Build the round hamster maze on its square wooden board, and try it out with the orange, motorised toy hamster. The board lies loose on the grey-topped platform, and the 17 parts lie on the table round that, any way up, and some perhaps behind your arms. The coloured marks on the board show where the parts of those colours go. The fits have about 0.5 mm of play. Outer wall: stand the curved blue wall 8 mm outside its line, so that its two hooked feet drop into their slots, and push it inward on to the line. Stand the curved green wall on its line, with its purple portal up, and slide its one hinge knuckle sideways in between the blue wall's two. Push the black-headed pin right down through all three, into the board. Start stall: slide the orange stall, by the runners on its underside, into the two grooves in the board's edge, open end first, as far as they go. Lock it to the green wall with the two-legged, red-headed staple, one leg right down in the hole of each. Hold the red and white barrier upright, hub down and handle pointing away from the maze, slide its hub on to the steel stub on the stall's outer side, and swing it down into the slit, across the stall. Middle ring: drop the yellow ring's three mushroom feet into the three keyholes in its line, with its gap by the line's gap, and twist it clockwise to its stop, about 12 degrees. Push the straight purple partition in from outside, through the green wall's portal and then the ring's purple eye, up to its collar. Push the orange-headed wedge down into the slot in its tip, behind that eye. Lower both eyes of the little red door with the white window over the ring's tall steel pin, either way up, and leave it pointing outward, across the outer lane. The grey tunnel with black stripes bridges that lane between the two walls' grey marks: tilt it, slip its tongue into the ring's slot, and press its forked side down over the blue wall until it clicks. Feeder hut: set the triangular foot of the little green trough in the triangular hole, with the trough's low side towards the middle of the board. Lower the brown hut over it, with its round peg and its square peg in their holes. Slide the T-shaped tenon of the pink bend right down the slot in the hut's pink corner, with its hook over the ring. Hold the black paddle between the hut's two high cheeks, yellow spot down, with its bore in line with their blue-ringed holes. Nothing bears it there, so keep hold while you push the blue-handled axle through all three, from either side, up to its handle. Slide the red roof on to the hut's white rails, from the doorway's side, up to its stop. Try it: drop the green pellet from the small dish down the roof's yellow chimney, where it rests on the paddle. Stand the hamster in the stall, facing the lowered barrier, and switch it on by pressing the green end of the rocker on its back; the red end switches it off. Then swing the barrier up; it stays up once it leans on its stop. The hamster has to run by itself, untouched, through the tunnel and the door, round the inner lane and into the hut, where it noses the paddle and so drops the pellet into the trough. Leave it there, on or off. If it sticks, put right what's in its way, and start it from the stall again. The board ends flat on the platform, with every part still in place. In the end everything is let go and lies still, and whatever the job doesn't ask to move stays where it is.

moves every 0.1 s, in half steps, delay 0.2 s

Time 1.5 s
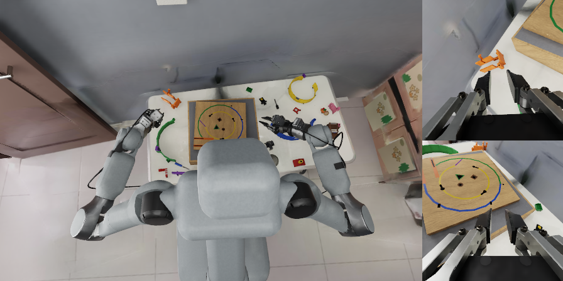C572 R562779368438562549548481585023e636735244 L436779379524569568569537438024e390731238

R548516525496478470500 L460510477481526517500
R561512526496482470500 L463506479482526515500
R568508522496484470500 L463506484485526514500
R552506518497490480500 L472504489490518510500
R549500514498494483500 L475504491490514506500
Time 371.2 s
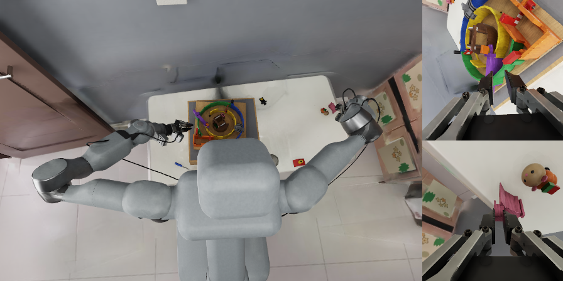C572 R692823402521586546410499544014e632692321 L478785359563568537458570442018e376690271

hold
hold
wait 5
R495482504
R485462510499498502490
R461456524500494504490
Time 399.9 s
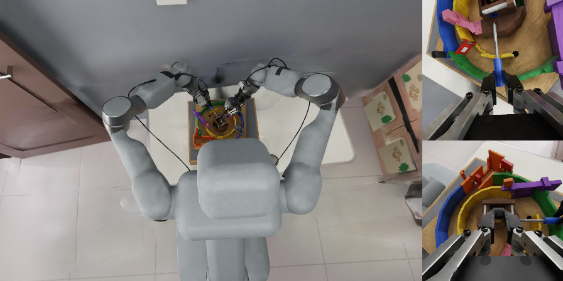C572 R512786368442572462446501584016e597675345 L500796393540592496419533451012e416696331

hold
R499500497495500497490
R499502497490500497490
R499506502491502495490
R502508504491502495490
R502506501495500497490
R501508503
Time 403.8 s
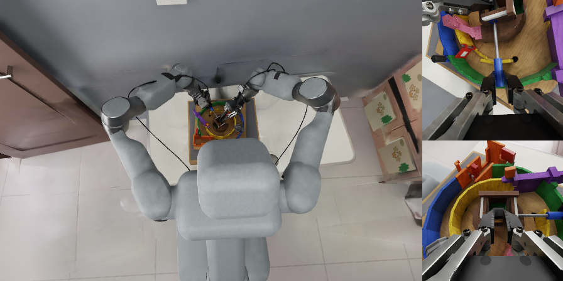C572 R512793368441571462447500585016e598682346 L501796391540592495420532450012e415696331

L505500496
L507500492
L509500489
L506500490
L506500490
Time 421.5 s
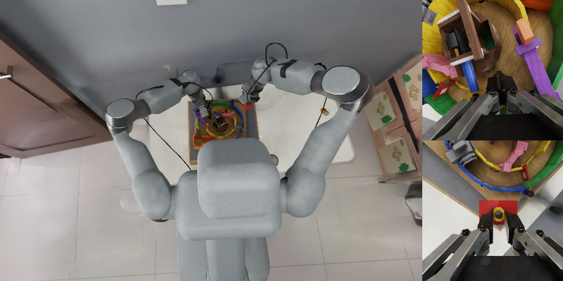C572 R545781388490599506434488574018e600648335 L501804377529595484409522466000e417700331

R441520471483512509490 L502508497
R445518471484510507490 L502508497
R451514472486508508490 L502506497
R459510475487506507490 L501506498
R467508481491506504490 L501506498
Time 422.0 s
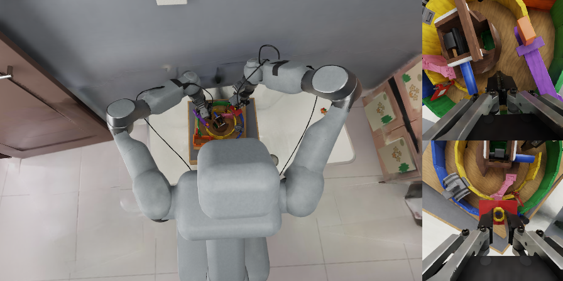C572 R531784381482598495442494581018e596653339 L501805377529595484409522466000e418701331

R475506488494504503490 L501504498
R482506487 L501504498
R485506487497502501490 L501504498
R486504485496502502490 L502504497
R489504487 L502504497
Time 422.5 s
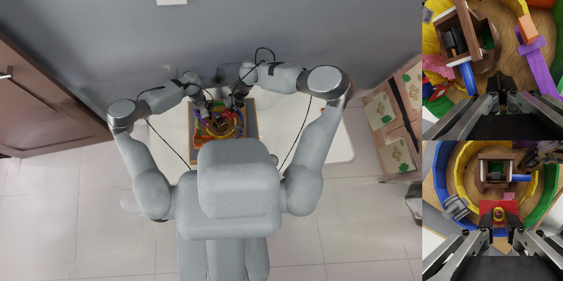C572 R524786378479597490446497584018e594656341 L501806377529595484409522466000e418701331

R490504490 L502504497
R488502489497500501490 L502504497
R487502486 L501504498
R492504491
R495502493e503510502
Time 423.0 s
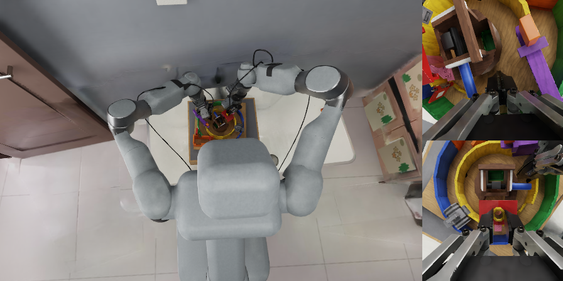C572 R521787375478597488446498584018e594657342 L502806376529595484409522466000e418701332

R498500496e506508501
R500500496
hold
hold
hold
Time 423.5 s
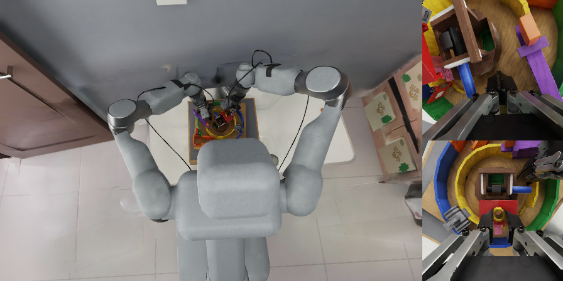C572 R520787374478597488446498584018e594658342 L502806376528595484409522466000e418702332

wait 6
L500502500
hold
hold
hold
L501514498
L501516498
L499514497
L500512500
L498512499
L498514496
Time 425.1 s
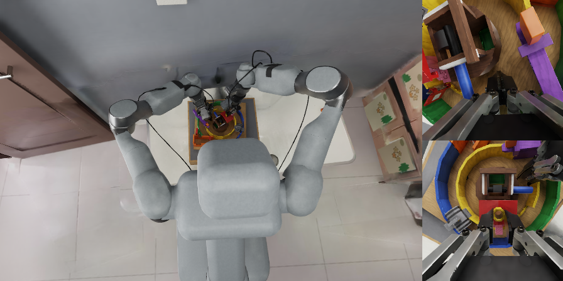C572 R521787374478597488446498584018e594658342 L502808377529594484408522466000e419702332

L498510496
L498508496
L498506496
L498506496
L498506496
L498506496
L498506496
L498506496
L498504496
L498504496
L498504496
L498504496
L498506496
L498506496
L498506496
L498508496
R496500495497500501508 L496508495
R491500492 L496508495
R490500497 L498510496
R490498497 L498510496
R489500496 L496510495
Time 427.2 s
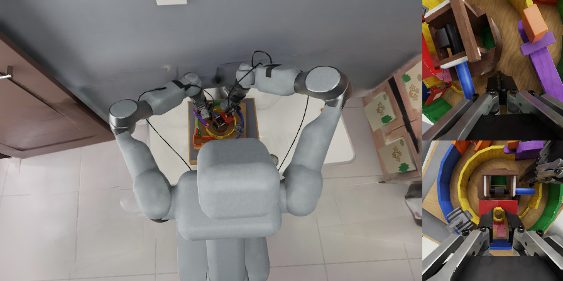C572 R520787373478597486446499584018e594659342 L502808377529594485409523466000e419702332

R489500496 L496508495
R490498497 L498508496
R492498498 L498508496
R492498498 L496506495
R490498497 L496506495
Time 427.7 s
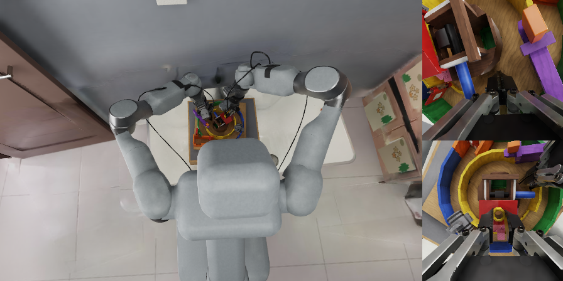C572 R519787372478597486446500584018e593659343 L502808377529594485409523466000e419702332

R489498496 L498506496
R485498494 L498506496
R482498492 L496506495
R500500500500500500500 L496506495
L498506496
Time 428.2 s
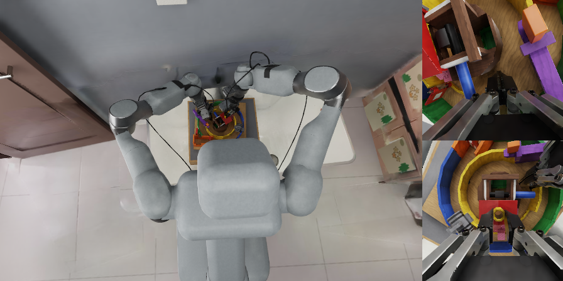C572 R519787372479597487447500585018e593658343 L502808377529594485409523466000e419702332

L498506496
L496506495
L496506495
R500500504 L498506496
R502498508 L498506496
R505498512 L496508495
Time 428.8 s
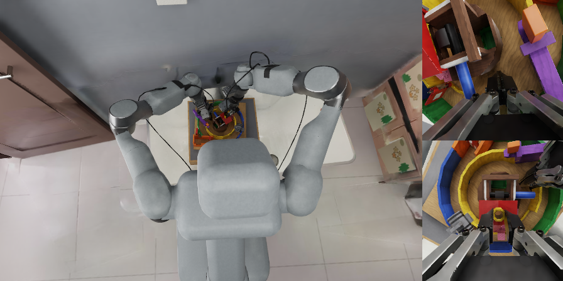C572 R519787372478597487446500584018e593658343 L502808377529594485409523466000e419702332

R504500509 L496508495
R502502504 L498508496
R502500501 L498508496
L496508495
L496508495
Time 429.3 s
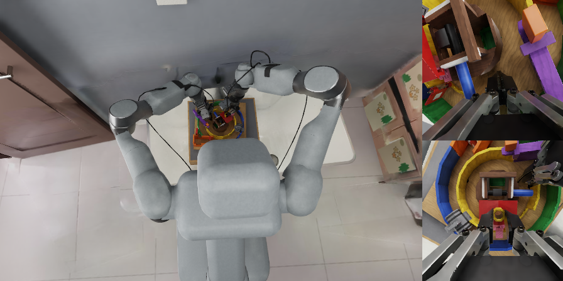C572 R519787373478597487447500585018e593659343 L502808377529594485409523466000e419702332

L498508496
L498508496
L496508495
R502500504 L496508495
R504500505499498502500 L498508496
R499500502 L498508496
R497500498 L496508495
R495500497 L496508495
R495500497 L498508496
R497500498 L498508496
L496508495
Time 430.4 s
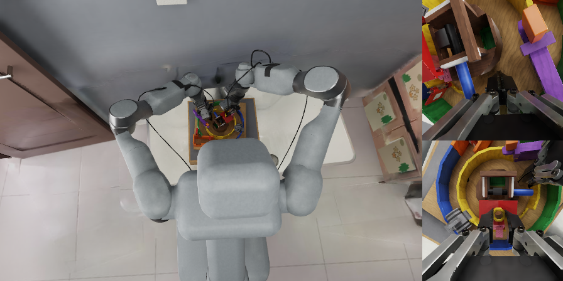C572 R519787373478596486446500584018e593659343 L502808377529594485409523466000e419702332

L496508495
L498508496
L498508496
L496508495
L496506495
L498506496
L498506496
L496506495
R500500500502502501500 L496506495
R498500496 L498506496
R495500493 L498506496
R495500497 L496506495
R496498500 L496508495
R495498497 L498508496
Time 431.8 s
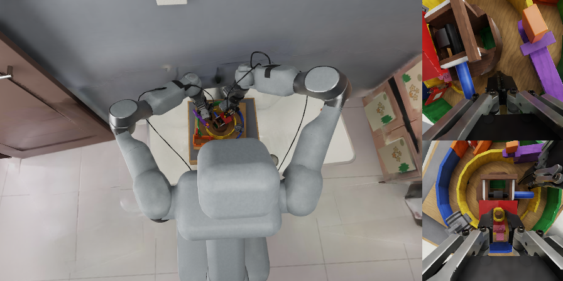C572 R519787373477596487447499585018e594659343 L502808377529594485409523466000e419702332

R493498496 L498508496
R493498496 L496508495
R491500495 L496508495
R488500493 L498508496
R484498491 L498508496
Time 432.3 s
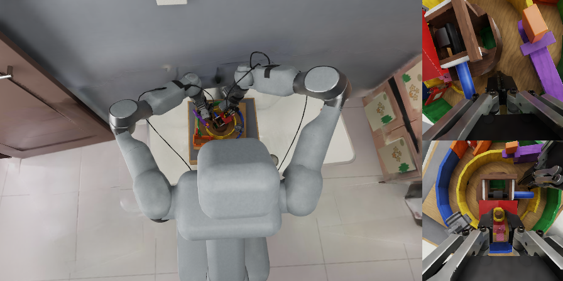C572 R518787372478597487447499585018e593659343 L502808377529594485409523466000e419702332

R500500500500500500500 L496508495
R500500500 L496508495
L498508496
L498508496
R505500503 L496508495
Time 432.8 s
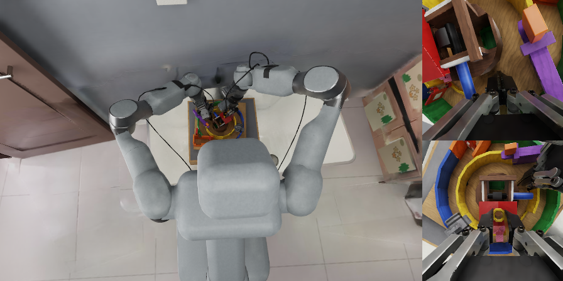C572 R518787372478597488447499585018e593659343 L502808377529594485409523466000e419702332

R509498505 L496508495
R510498506 L498508496
R510500503 L498508496
R505500503 L496508495
R503500502 L496508495
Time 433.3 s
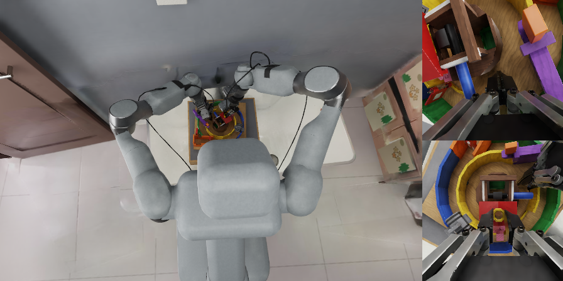C572 R518787373477597487447499585018e593659343 L502808377529594485409523466000e419702332

R503500502 L498508496
R503500502 L498508496
R503500502 L496506495
L496506495
L498506496
L498506496
L496506495
R503498502497500505500 L496506495
R507498504492500509500 L498506496
R502500504494502506500 L498508496
R492502498 L496508495
R490500494 L496508495
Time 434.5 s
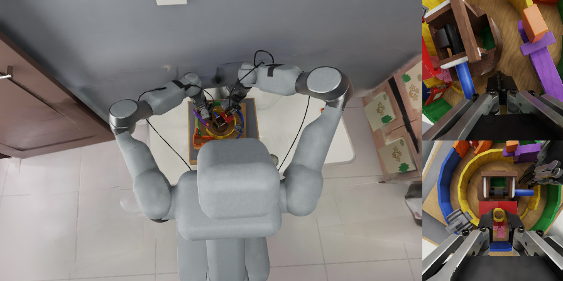C572 R520787373474595485447499585018e595660342 L502808377529594485409523466000e419702332

R493500496 L498508496
R495500497 L498508496
R495500497 L496508495
R495500497 L496508495
R495502497 L498508496
R495502497 L498508496
R497500498 L496508495
L496508495
R497500498 L498508496
R497500498 L498508496
L496508495
L496508495
L498508496
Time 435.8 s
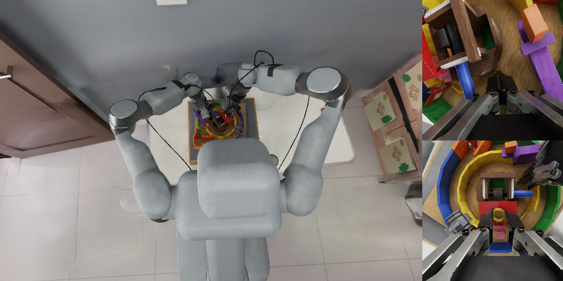C572 R519787373474595484447499585018e595660342 L502808377529594485409523466000e419702332

L498506496
L496506495
L496506495
R497502498 L498506496
R493502496 L498506496
R494500494 L496506495
R496500495 L496506495
R495500497 L498508496
R495500497 L498508496
R500500500 L496508495
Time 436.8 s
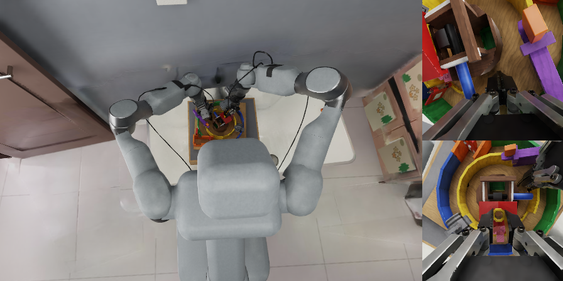C572 R518787373474595484447499585018e595660343 L502808377529594485409523466000e419702332

L496508495
L498508496
L498508496
L496508495
R501500498 L496508495
R501498498 L498508496
R500498500 L498508496
L496508495
R499498502 L496508495
R499500502 L498508496
R499502502 L498508496
R501502498 L496508495
R502502497 L496508495
R504500498 L498506496
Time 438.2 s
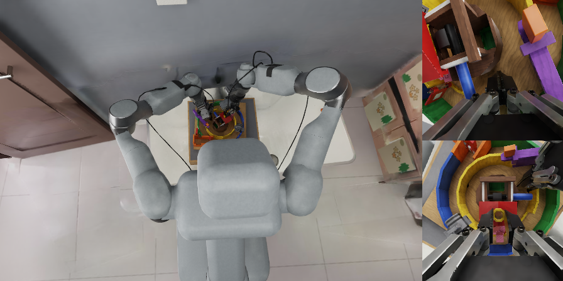C572 R518787373474595484447499585018e595660343 L502808377529594485409523466000e419702332

R502496497 L498506496
R501496498 L496506495
R500496504 L496506495
R499500506 L498506496
R499504506 L498506496
L496506495
L496508495
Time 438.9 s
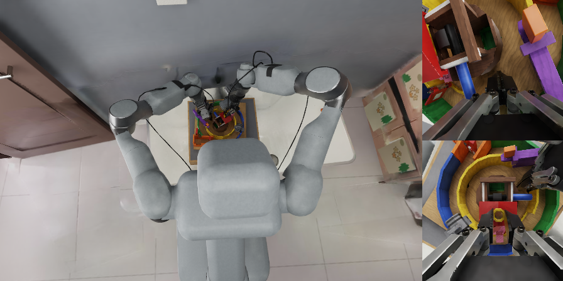C572 R518787373474595484447500585018e595660343 L502808377529594485409523466000e419702332

L498508496
L498508496
L496508495
L496508495
L498508496
L498508496
R502500501 L496508495
R503498499 L496508495
R501498498 L498508496
L498508496
R500500500 L496508495
R498500499 L496508495
R497500498 L498508496
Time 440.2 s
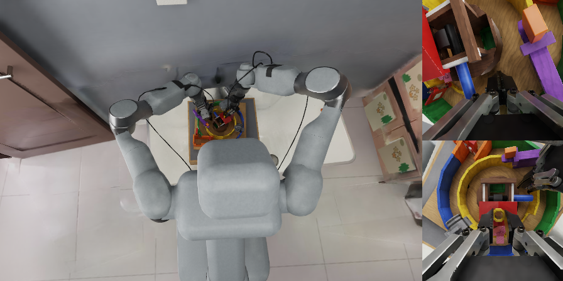C572 R518787372474595484447500585018e595660343 L502808377529594485409523466000e419702332

R495498497 L498508496
R491498495 L496508495
R490500494 L496506495
R491500495 L498506496
R491500495 L498506496
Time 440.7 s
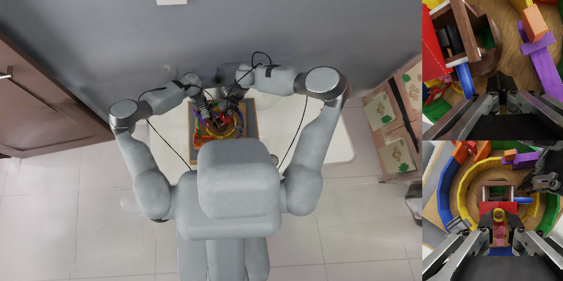C572 R516787371474595484447500585018e594660343 L502808377529594485409523466000e419702332

R490500494 L496506495
R491500492 L496506495
R489500491 L498506496
R490500494 L498506496
R491500495 L496506495
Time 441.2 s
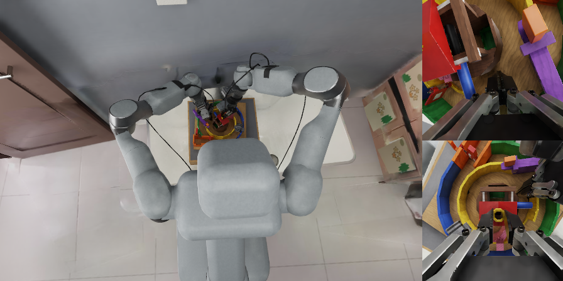C572 R514787370474595484447499585018e593660343 L502808377529594485409523466000e419702332

R490500494 L496508495
R490500494 L498508496
R491500492 L498508496
R491500492 L496508495
R495500497 L496508495
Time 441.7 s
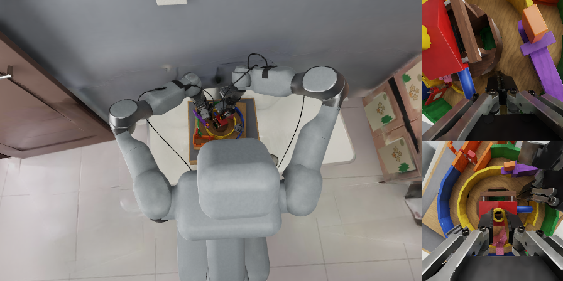C572 R512787369474595484447500585018e592660343 L502808377529594485409523466000e419702332

R495500497 L498508496
R495500497 L498508496
R495500497 L496508495
R498500496 L496508495
L498508496
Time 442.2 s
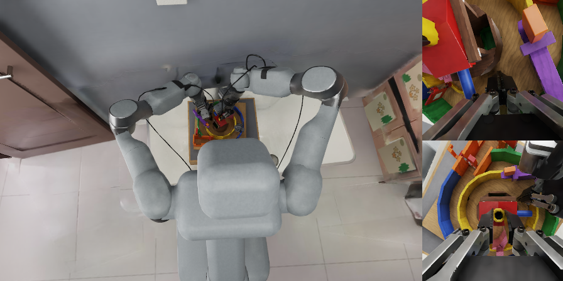C572 R511787368474595484447500585018e592660344 L502808377529594485409523466000e419702332

L498508496
L496508495
L496508495
L498508496
L498508496
L496508495
L496508495
R498500499500498500517 L498508496
R498500499500500500517 L498508496
R500500500500500500512 L496506495
L496506495
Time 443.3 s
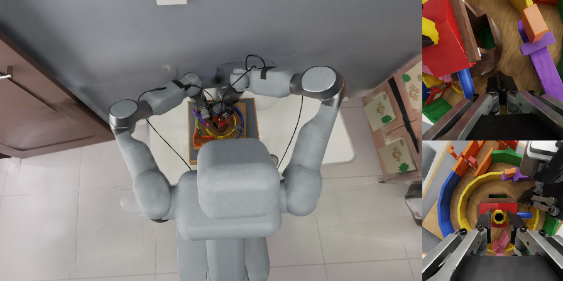C572 R511787367474595484447499585027e592660344 L502808377529594485409523466000e419702332

R502500504 L498506496
R502500504 L498506496
R502500504 L496506495
R502498504 L496506495
R502498504 L498506496
R502500504 L498506496
R502500504 L496508495
R502498504 L496508495
R502498504 L498508496
R502500504 L498508496
R502500504 L496508495
R502498504 L496508495
R502498504 L498508496
R502500504 L498508496
R502500504 L496508495
R502498504 L496508495
R502498504 L498508496
R502500504 L498508496
R502500504 L496508495
R502498504 L496508495
R502498504 L498508496
R502500504 L498508496
R502500504 L496508495
R502498504 L496508495
R502498504 L498506496
R502500504 L498506496
R502500504 L496506495
R502498504 L496506495
R506490506 L496498495
R510480506 L496490495
R513464510 L488466500
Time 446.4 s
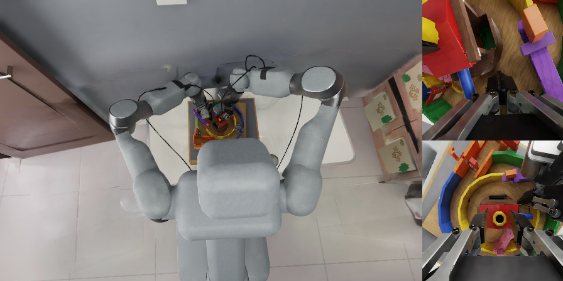C572 R510787367474595484447500585034e592659343 L502808377529594485409523466000e419702332

R515454511 L483446509
R525458509503498502500 L489458512
R536466505503494502500 L498478508
R557484493503490499495 L500490500
R570496487504488498495 L499490502
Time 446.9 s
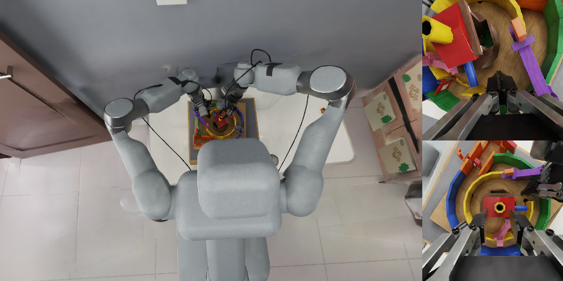C572 R515778368473595484445498584034e596655340 L500801377528595484409522466000e417699331

R571504480503490499495 L499490502
R568504477503490499495 L499490502
R569504475503488499495 L499488502
R569502475503488499495e553502468 L499488502
R543502485501494498495e535504479 L499490502
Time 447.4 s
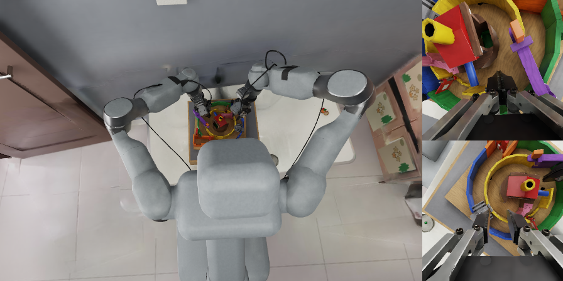C572 R532778364475596484437496577027e607652334 L499800377528595484408521466000e416698331

R541502480500492500495 L500490500
R556502474502488501495 L499490502
R571504469501490498500 L499488502
R541502480501494498500 L499490502
R540502479500492500500 L499490502
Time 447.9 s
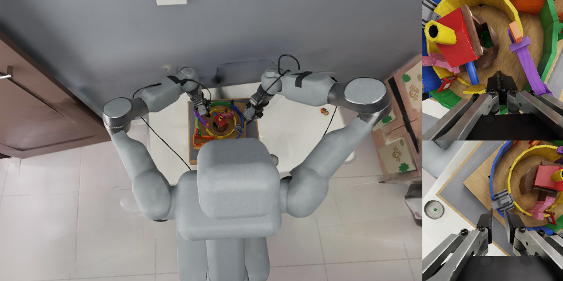C572 R546779358476596484430495571019e618653326 L499799377528595484408521466000e416697331

R555504471503488499500 L499488502
R568508465501490498500 L498486503
R539502476500494500500 L501490503
R538512478500494500500 L501490503
R549522470501488498500 L499488502
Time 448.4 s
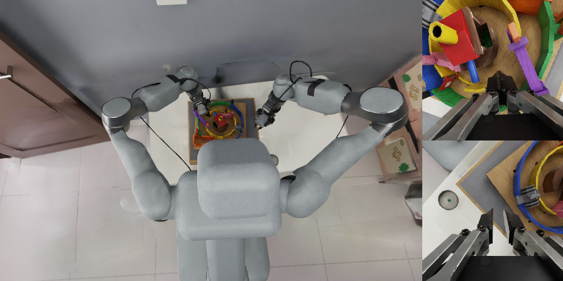C572 R558780352478596483424494564019e626653319 L498798378528595484408521466000e415697331

R560528463499488497500 L498486503
R533514478500494500500 L499490502
R530524480500494500500 L502492501
R538538473501488498500 L502494501
R547548462498488499500 L500494500
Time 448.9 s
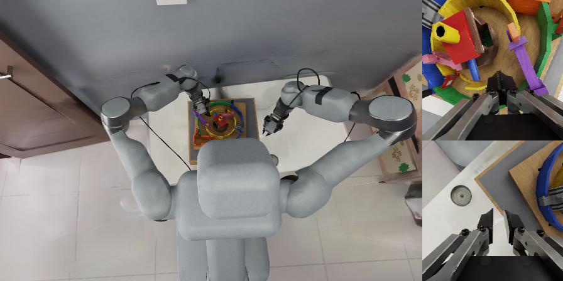C572 R569785345481596482418494557019e632656313 L498796378528595484408521466000e415696331

R527528476498494499500 L499494502
R523534479498494499500 L502496501
R529548477501490498500 L502500501
R536560465499490497500 L503502502
R522536478498494499500
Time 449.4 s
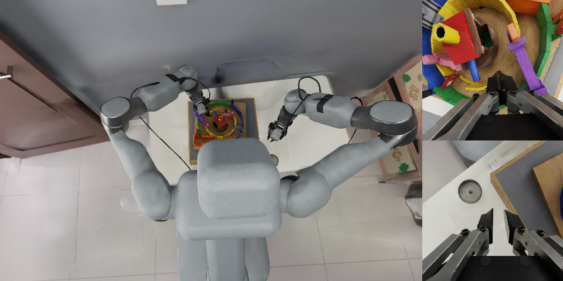C572 R577795339483597481413495549019e635660311 L498796378528595484408522466000e415696331

R518538476498494499500 L503502499
R523552479499490497500 L503502499
R530562467497488498500 L503504499
R521538480498492499500
R519536479499494497500 L503502499
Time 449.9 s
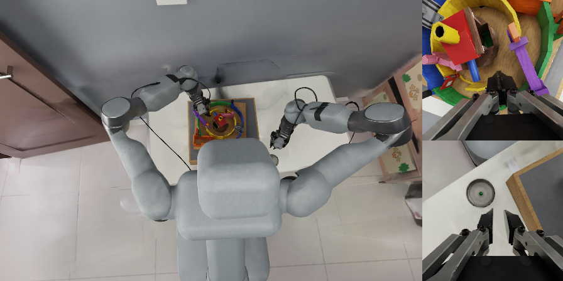C572 R583807333486597479409496541019e636665313 L498797378528595484408522466000e415696331

R520542481499490497500 L502502501
R519542474498492496500 L502504501
R517534482499494497500
R514526487499496497500 L500502500
R512522491499496497500 L500502500
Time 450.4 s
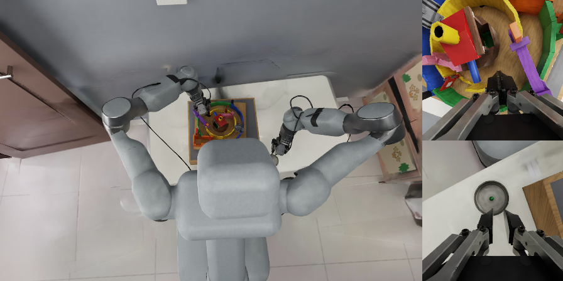C572 R588817327489597477406498533019e635670316 L499798378528595484408522466000e416697331

R507520495 L501502498
R505516496
R505514498 L501502498e501512498
R504512500500498500500 Le501512498
R505512498
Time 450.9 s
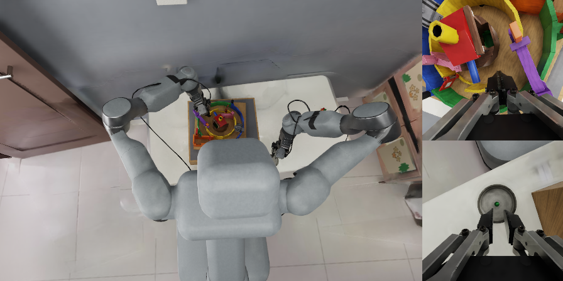C572 R589822324491597476405499531019e634673318 L499798378528595484408522466000e416697331

R505512498 L501498503
R504512500
R502506504
R504502505
R504500505
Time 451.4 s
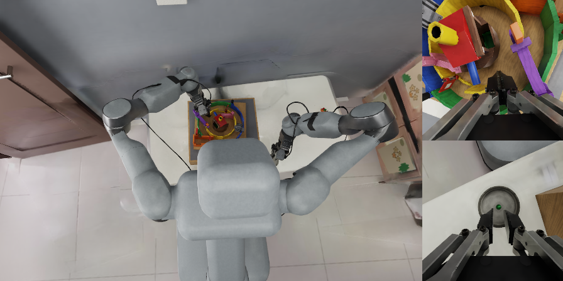C572 R589825323491596475405498530019e634675319 L499799377528595484409522466000e416699331

R504500505
R502500504
R502502504
R502502504
R502500504
R504500505
R504500505
R502500504
R502500504
R504500505
R504500505
R502500504
R502500504
R504500505
R504500505
R502500504
R502500504
R504500505
R504500505
R502500504
R502500504
R504500505
R502506504501498498500
R501510503
R501514503
R502514504
R500514504
R501512503
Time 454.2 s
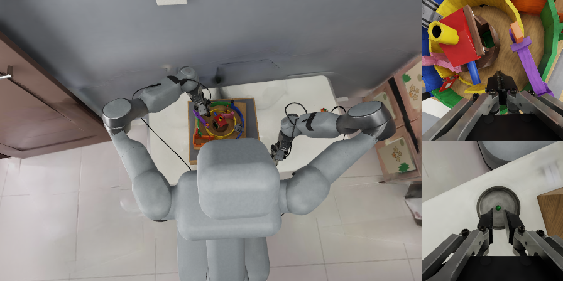C572 R589827323491596475404499529019e633676320 L499799378528595484409522466000e416699331

R502512501
R503514502
R502514501
R502512501
R502512501
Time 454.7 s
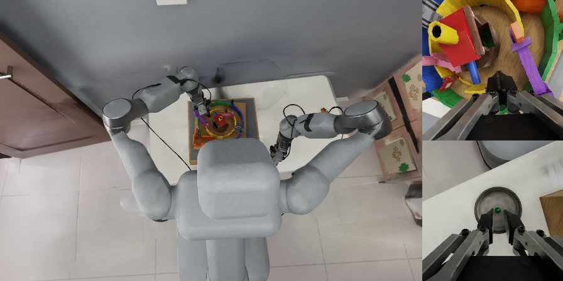C572 R589830322491596475404499529019e632678322 L499799378528595484409522466000e416699331

R502510504
R504508505
R504508505
R504508505
R502508504
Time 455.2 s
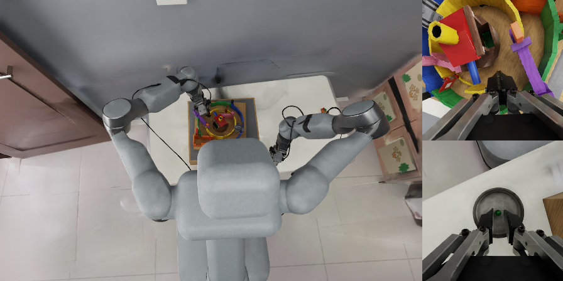C572 R588832321491596475404499529019e631679323 L499799378528595484409522466000e416699331

R503508506
R500500500
hold
hold
R503500502
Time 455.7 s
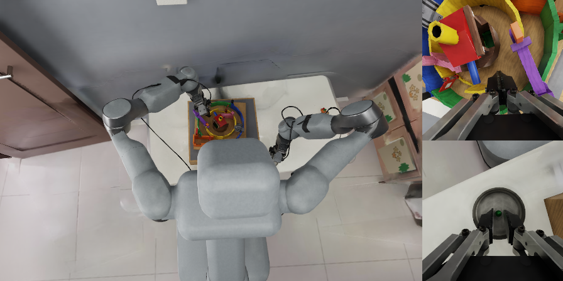C572 R588833321491597475404499529018e631680323 L499799378528595484409522466000e416699331

R503500502
R504500500500500500495
R504498500500500500495
R502498501500500500494
R499500502500500500494
R499500502499500502495
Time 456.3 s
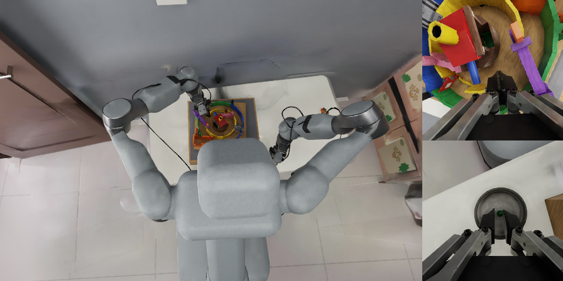C572 R589833321491597476404499529014e631680323 L499799378528595484409522466000e416699331

R499500502500500500495
R501500503500500500495
R500500500500500500495
R500500500500500500495
R499500502500500500507
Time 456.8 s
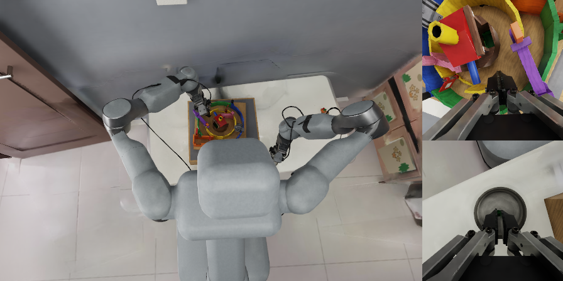C572 R589833321491597475404499529008e631680323 L499799378528595484409522466000e416699331

R498478508500502500500
R497456514500504500500
R488430534504512500500
R480416548505520498500
R472410558507522499500
